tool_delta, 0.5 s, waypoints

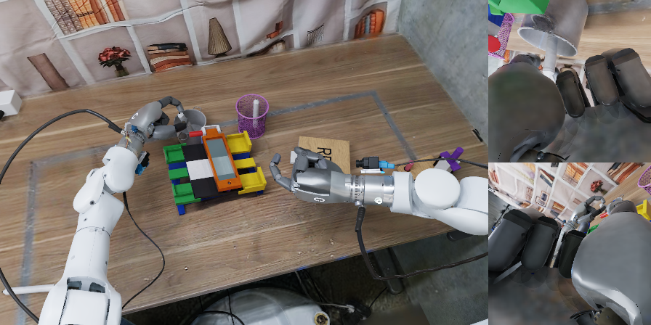R 92 649 456, -40 8 91, 92 5 39, 34, tips -36 -147 228, -31 -188 228, -10 -145 131, 11 -149 125, 27 -153 115. L -163 775 668, 69 58 43, -45 -11 88, 23, tips -27 148 234, -27 179 233, -4 146 139, 19 148 135, 33 153 123. Camera 875, 0 83 55, 100 0 0

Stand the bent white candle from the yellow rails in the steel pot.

R500500500500500500502t500500500i500500500l500500500 L500502499500500499503r500500500
